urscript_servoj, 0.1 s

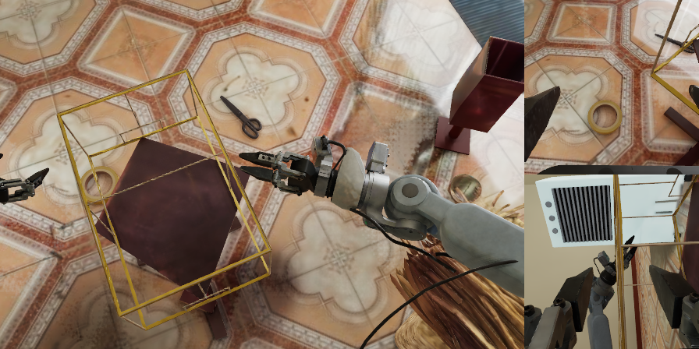R joints -26 37 -37 98 138 -26 -21, 472 16 455, 33 94 0, 0 -1 -100, 50. L joints 69 -40 -48 -92 -29 36 42, 543 439 386, 75 -34 -57, -39 -92 3, 101. Camera 103 17 1198, 42 -3 -91, -8 -100 0
servoj([-0.4455, 0.6385, -0.6519, 1.7027, 2.4015, -0.4528, -0.3612]) # right
rq_move(130) # right
servoj([1.2083, -0.6896, -0.8365, -1.6002, -0.5098, 0.6333, 0.7318]) # left
rq_move(0) # left

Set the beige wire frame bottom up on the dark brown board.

servoj([-0.4549, 0.6174, -0.6508, 1.7103, 2.3995, -0.4609, -0.3794]) # right
rq_move(129) # right
